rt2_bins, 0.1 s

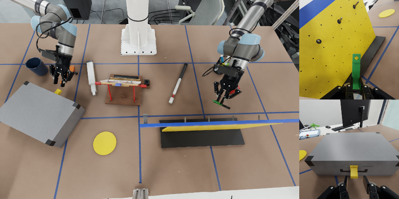R 418 -451 104, 71 -34 -62, -43 -90 0, 45. L 580 416 158, 67 -28 -69, -70 -56 -44, 20. Camera 849 3 804, -41 7 -91, 6 100 5

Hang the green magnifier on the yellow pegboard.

0 128 127 128 128 128 129 125 135 125 133 113 125 149 255
